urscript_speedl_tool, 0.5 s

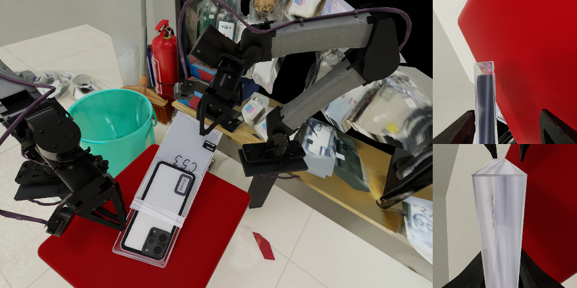R 1 338 342, -35 44 -83, -20 82 53, 22. L -146 426 176, 64 58 -50, -26 78 57, 51. Camera 861, 7 74 67, 100 -9 0

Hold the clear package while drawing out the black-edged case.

speedl(in_tool([0.000, 0.000, 0.000, 0.00, 0.00, 0.00]), a=5) # right
rq_move(210) # right
speedl(in_tool([0.001, -0.001, 0.031, -0.01, 0.02, 0.00]), a=5) # left
rq_move(131) # left
